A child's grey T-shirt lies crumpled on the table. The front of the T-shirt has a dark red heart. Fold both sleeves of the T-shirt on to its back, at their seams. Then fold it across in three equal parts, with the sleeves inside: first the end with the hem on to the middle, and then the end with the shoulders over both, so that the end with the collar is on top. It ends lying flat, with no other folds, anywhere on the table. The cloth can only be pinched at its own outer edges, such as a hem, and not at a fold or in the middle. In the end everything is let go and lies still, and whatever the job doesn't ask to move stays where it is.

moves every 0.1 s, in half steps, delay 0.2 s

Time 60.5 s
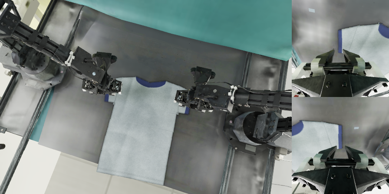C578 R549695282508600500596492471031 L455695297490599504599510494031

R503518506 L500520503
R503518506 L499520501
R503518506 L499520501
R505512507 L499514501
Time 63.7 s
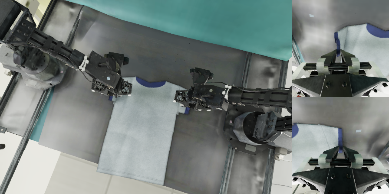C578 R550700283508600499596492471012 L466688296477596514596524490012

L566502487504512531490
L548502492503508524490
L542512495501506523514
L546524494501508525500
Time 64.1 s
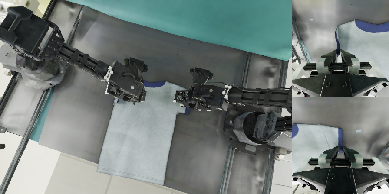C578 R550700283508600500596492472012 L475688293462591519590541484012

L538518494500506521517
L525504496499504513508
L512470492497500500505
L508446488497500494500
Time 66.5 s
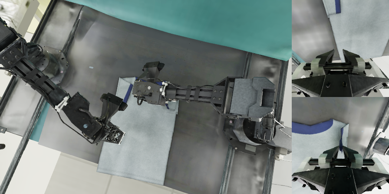C578 R523693289552585502585449488012 L462682253501600503589501455031

R495490493 L497494462498518493500
R495490493 L497494468497516494500
R495492493 L497494476498512496500
R497492494 L500492479498510496500
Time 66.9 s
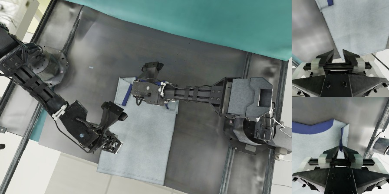C578 R523693289552585502585448488011 L462683247503600503585499447031

R498492496 L499492477497512494500
R499494499 L499492477497512494500
R499494501 L497492476497512494500
R499494501 L498492479498510496500
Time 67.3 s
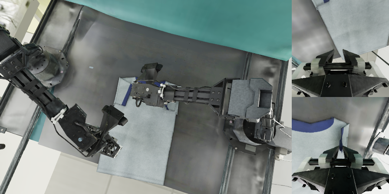C578 R523693288553585503585448489011 L461683245505600502582497443031

R499494501 L499492486497508497500
R497494500 L499492489497506497500
R499496499 L501492493
L501492493
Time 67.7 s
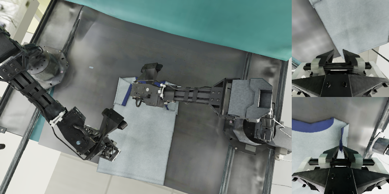C578 R523693288553585503585448489011 L461683243505600502581497441031

L501490493
L501492493
L501492493
L500492494
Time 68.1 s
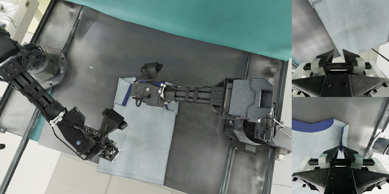C578 R523692288552585503585449489011 L461683243506600502580496440031

L500494497
L500494497
L501494499
L501494499
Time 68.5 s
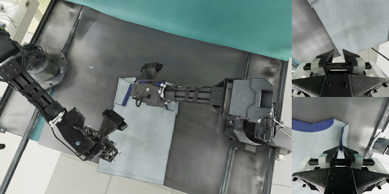C578 R523692288552585503585449489011 L461682242506600501580495440031

L500496500
L500496500
L500496500
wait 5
R501500501500500500514 L500500497500504500500
R501500501500500500508 L498502493501508499500
R499492501500500500518 L498504485500514497500
R499484501500500500512 L499506480500520494500
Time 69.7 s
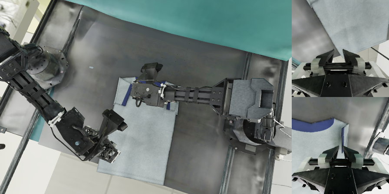C578 R523692288552585503585449489020 L461682242507600501578495438031

R494466492500496503507 L499512477500522494500
R488452481497490506500 L499514477500524494500
R484464458495478512500 L498518479501524496500
R483478441494470516500 L499522477501524496500
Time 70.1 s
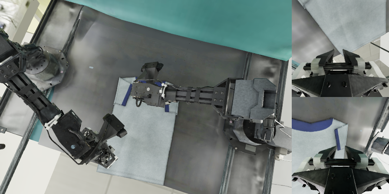C578 R523688287551586504586449490031 L461681238511599498569491428031

R487496428492464517500 L499524477501524496500
R491504424491462519500 L497524476501524496500
R491506424491462519500 L499524477503524494500
R492508425491464519500 L499524477503524494500
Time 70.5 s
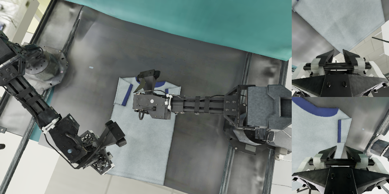C578 R520685275540591510591459509031 L461682233514599495556488418031

R492510425492462517500 L497522476501524496500
R492510425492462517500 L499522477501524496500
R492510425492462517500 L499522477501524496500
R492510425491462519500 L499524477503524494500
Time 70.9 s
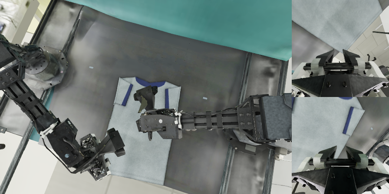C578 R518686262526596513590471532031 L460683229517598492542486411031

R491510424491462519500 L499524477503524494500
R491510424491462519500 L497522476503526494500
R491510424492462517500 L499522475501526496500
R492510425492462517500 L499522477501524496500
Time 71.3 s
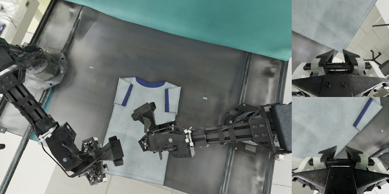C578 R516687249512599513583483553031 L460685225520597490527484405031

R491510424492462517500 L500522476501524496500
R491510424492462517500 L499522475501524496500
R491512424492462517500 L497522476501524496500
R491512424494462519500 L497522476500524494500
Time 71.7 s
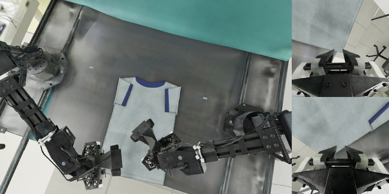C578 R514687235498600509570495571031 L460686221521597486511484402031

R492512423492460520500 L497522476500524494500
R491510424492460520500 L499522475501524496500
R489510425492462517500 L499522477501522496500
R490510431494466516500 L499520480501520496500
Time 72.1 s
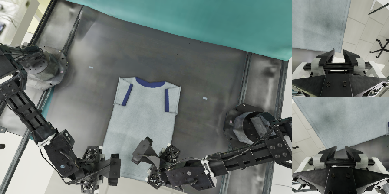C578 R513688222484599502552506585031 L459687217523596482495483402031

R493510448495474512500 L499518486500514497500
R497512459498478509500 L499516489501510499500
R496514466498480509500 L500516492500506500500
R497516468497482506500 L500518494
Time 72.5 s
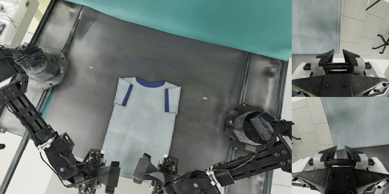C578 R511688211475597495536514592031 L459688214523595480484483403031

R497516470499484504500 L501516496500504500500
R497516476500488503500 L501516496
R498518485501490501500 L500516497
R498518485500490503500 L500516497
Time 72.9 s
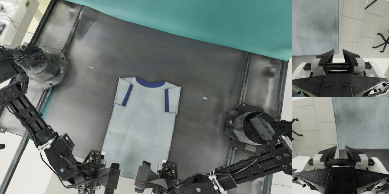C578 R511687207471595492528517594031 L459688213523595479481483403031

R496520483500490503500 L500514497
R499522483500488500500 L500514497
R501522484500488500500 L499514499
R499522489501492499500 L500512500
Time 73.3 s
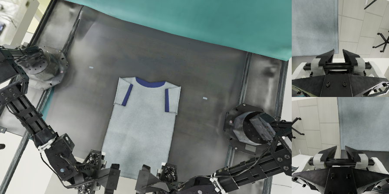C578 R510687204469595489523519596031 L459688213523595479481483403031

R500522494 L500506500
R500520497
R500520500
R499518499
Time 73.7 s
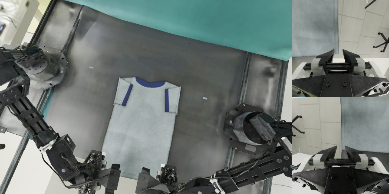C578 R510688203469594488521519596031 L459690213523595479481483403031

R499514499
R497508497
hold
hold
